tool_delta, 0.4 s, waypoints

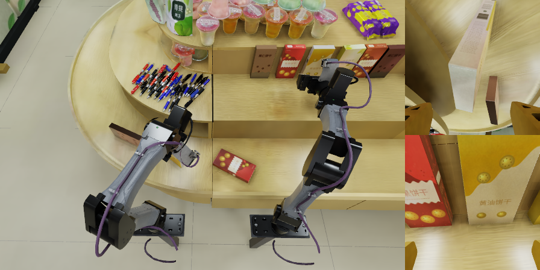R 428 704 671, 3 36 93, 100 4 -5, 93. L -132 761 406, -14 91 39, -59 24 -77, 61. Camera 944, -2 86 51, 100 2 0

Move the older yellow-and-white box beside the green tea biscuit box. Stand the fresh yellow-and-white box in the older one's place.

R521502499501507500500 L495498495503496505499
